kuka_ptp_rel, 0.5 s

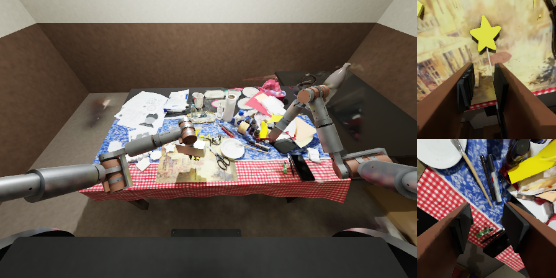R joints -57 62 85 -93 35 116 -26, 639 -361 164, 8 6 -99, 73 -68 2, 35. L joints -126 -96 149 -77 -27 96 -60, 563 74 74, 3 -4 -100, -23 -97 4, 22. Torso joints 563. Base. Head 0 52. Camera 154 -4 769, 61 -1 -79, 0 -100 1

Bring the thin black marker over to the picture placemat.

R: PTP_REL {A1 8.50, A2 8.27, A3 -11.63, A4 25.21, A5 -7.17, A6 -13.32, A7 -16.59}
R: GRIP(30.7)
L: PTP_REL {A1 1.62, A2 13.45, A3 -2.11, A4 -17.29, A5 -5.87, A6 -3.95, A7 36.33}
L: GRIP(28.0)
SET_base({forward 0.1, left 0.1, turn_left 0.33})
